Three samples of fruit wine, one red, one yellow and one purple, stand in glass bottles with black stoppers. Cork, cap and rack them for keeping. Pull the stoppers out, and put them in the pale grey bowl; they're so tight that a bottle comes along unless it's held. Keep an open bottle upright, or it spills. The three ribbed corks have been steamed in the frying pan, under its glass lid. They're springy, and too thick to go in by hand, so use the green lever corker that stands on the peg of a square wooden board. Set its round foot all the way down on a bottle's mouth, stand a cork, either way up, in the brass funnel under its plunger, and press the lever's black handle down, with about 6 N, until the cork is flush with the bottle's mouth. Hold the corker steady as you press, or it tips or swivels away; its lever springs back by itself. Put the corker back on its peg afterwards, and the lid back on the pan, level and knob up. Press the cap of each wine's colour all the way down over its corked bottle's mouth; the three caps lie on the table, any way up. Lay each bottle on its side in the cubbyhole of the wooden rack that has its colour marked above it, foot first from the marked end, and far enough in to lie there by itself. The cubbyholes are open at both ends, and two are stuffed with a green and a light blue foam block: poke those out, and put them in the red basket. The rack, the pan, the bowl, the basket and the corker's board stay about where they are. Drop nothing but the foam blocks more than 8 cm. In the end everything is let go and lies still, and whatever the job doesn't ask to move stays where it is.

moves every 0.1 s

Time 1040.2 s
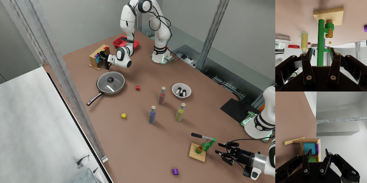C550 R406741566414514550489401508058e504629579 L621741343430546555440503420051e701612367

R503513502501499496500
R502512501500499497500
R502509500
R501505499
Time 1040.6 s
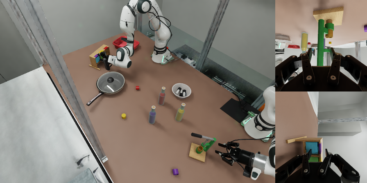C550 R406744567414516549486401507058e503629579 L621741343430546555440503420051e701612367

hold
R500498498
R500498499
R500497500
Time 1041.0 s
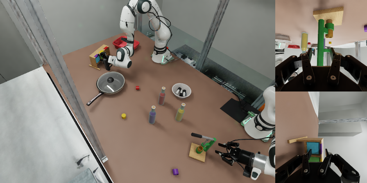C550 R406744566414516549486401507058e503630579 L621741343430546555440503420051e701612367

R500497501
R500497501
R500498501
R501498501
R501498501
R501498501
R501498501
R501498501
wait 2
R502500501
